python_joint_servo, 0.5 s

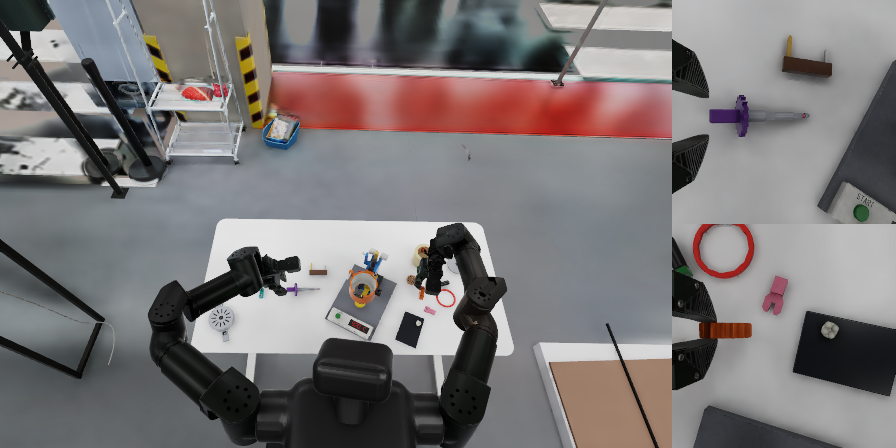R joints -79 -29 83 -30 46 -76 50, 507 -310 68, -7 0 -100, 18 98 -2, 15. L joints -81 55 -96 -101 29 42 -42, 494 220 84, 15 -26 -95, -98 -14 -12, 36. Camera -109 45 1399, 56 -1 -83, 2 -100 2
right.servo_j([-1.387, -0.508, 1.443, -0.521, 0.799, -1.326, 0.869])
right.gripper.move(0.015)
left.servo_j([-1.419, 0.963, -1.678, -1.766, 0.499, 0.733, -0.741])
left.gripper.move(0.036)

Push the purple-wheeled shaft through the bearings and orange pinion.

right.servo_j([-1.482, -0.514, 1.381, -0.716, 0.510, -1.228, 1.289])
right.gripper.move(0.000)
left.gripper.move(0.037)
